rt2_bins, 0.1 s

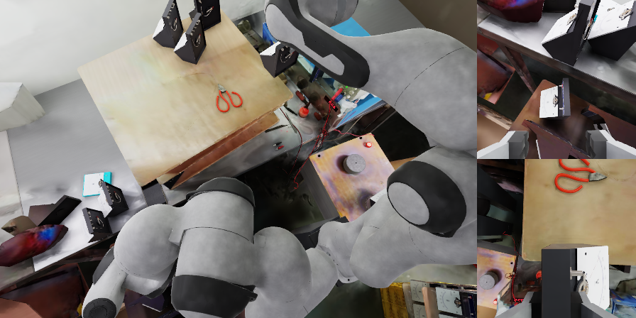R 582 -166 462, 4 -4 -100, 99 17 4, 15. L 273 611 126, 37 20 -91, 47 -88 0, 46. Camera 157 209 1014, 30 -15 -94, -45 -89 0

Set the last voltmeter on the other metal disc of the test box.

0 108 117 126 128 128 133 255 128 128 128 128 128 128 101
